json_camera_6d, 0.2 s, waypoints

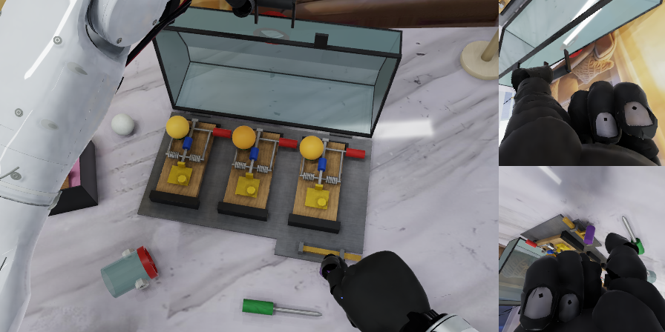R 138 164 612, -14 30 94, 16 95 -28, 38, tips -61 -107 191, -50 -155 204, -50 -116 104, -25 -109 113, -14 -107 107. L -6 -239 586, 44 25 86, 14 -97 22, 45, tips -29 108 212, -14 157 214, -23 116 122, -2 109 119, 11 106 111. Camera 698, -4 -48 -88
{"right": {"position": [0.138, 0.164, 0.612], "rotation": [0.977, -0.115, 0.179, 0.163, 0.947, -0.278], "gripper": 0.038, "thumb": [-0.061, -0.107, 0.191], "index": [-0.050, -0.155, 0.204], "middle": [-0.050, -0.116, 0.104], "ring": [-0.025, -0.109, 0.113], "little": [-0.014, -0.107, 0.107]}, "left": {"position": [-0.006, -0.239, 0.586], "rotation": [-0.889, -0.025, 0.458, 0.138, -0.967, 0.215], "gripper": 0.045, "thumb": [-0.029, 0.108, 0.212], "index": [-0.014, 0.157, 0.214], "middle": [-0.023, 0.116, 0.122], "ring": [-0.002, 0.109, 0.119], "little": [0.011, 0.106, 0.111]}}

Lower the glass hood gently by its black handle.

{"right": {"position": [0.138, 0.164, 0.612], "rotation": [0.977, -0.116, 0.180, 0.163, 0.946, -0.278], "gripper": 0.042, "thumb": [-0.060, -0.107, 0.191], "index": [-0.049, -0.155, 0.204], "middle": [-0.050, -0.116, 0.104], "ring": [-0.025, -0.109, 0.113], "little": [-0.014, -0.107, 0.107]}, "left": {"position": [0.011, -0.244, 0.589], "rotation": [-0.868, -0.034, 0.495, 0.153, -0.968, 0.201], "gripper": 0.044, "thumb": [-0.029, 0.108, 0.212], "index": [-0.014, 0.157, 0.214], "middle": [-0.023, 0.116, 0.122], "ring": [-0.002, 0.109, 0.119], "little": [0.011, 0.106, 0.111]}}
